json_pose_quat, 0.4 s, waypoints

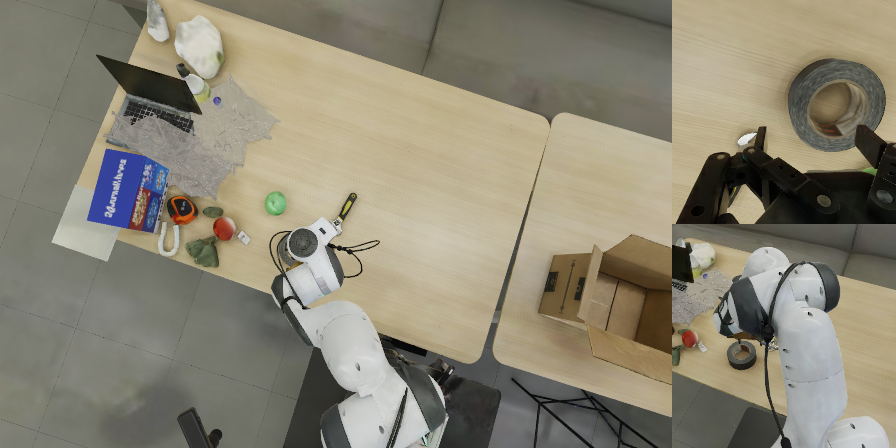R 406 442 115, 0 1 -100, -34 94 1, 86. Camera 383 345 1403, 10 4 -99, 37 -93 0
{"arm": {"position": [0.406, 0.442, 0.115], "rotation": [0.000, -0.172, 0.985, 0.004], "gripper": 0.086}}

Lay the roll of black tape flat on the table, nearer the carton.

{"arm": {"position": [0.406, 0.442, 0.024], "rotation": [0.000, -0.175, 0.985, 0.000], "gripper": 0.062}}
